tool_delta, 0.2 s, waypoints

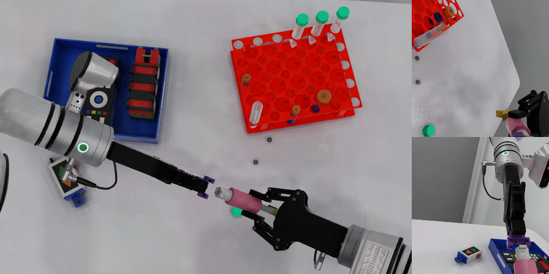R 70 758 109, -84 34 43, 37 -23 90, 24. L -15 725 135, 84 49 -25, 39 -85 -36, 19. Camera 932, 0 96 27, 100 0 0

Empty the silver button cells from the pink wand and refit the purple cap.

R500500500500500500476 L500499507500500500487
